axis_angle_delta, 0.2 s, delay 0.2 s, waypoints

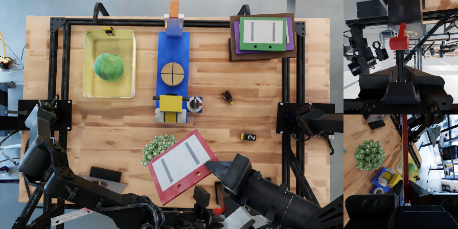R -107 -82 346, 30 71 -63, 51 44 74, 7. L -295 -133 210, -15 -93 -34, 98 -17 4, 9. Camera -14 -5 737, 3 2 -100, 2 -100 -2

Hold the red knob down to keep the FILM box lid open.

right position: -1.1 -2.9 1.0; rotation: 0.39 0.67 -0.63 12.8; gripper: 0.0
left position: 0.1 -0.3 0.0; rotation: -0.24 0.61 0.75 2.8; gripper: 0.8
